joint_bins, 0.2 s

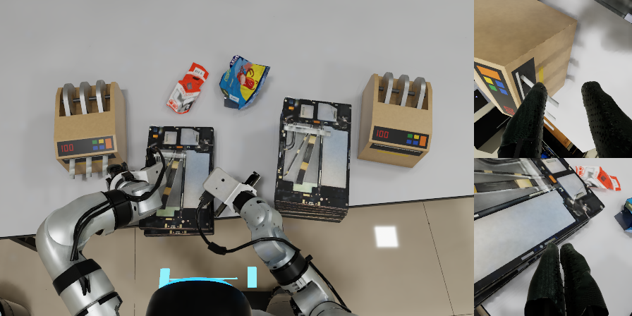R joints -22 0 27 -13 -23 55 28, 342 21 88, 69 51 -51, 70 -63 33, 0. L joints -97 53 -114 -5 -69 75 21, 351 246 82, 55 48 -68, -73 -12 -68, 28. Camera 13 -7 944, 40 -2 -92, -2 -100 1

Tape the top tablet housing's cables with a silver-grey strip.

128 127 128 128 128 127 129 0 127 128 128 128 128 127 126 100
